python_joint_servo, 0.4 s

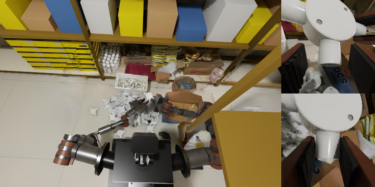R joints -40 70 23 -101 8 78 4, 531 -109 353, 74 22 -63, 67 -30 68, 23. L joints -97 -93 141 -84 53 23 -83, 514 -31 330, 71 -67 -23, -57 -73 38, 42. Camera -89 23 1607, 47 0 -88, 3 -100 2
right.servo_j([-0.696, 1.222, 0.402, -1.765, 0.144, 1.366, 0.071])
right.gripper.move(0.023)
left.servo_j([-1.688, -1.624, 2.468, -1.463, 0.928, 0.407, -1.448])
left.gripper.move(0.042)

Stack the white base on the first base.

right.servo_j([-0.689, 1.233, 0.403, -1.765, 0.146, 1.382, 0.067])
right.gripper.move(0.000)
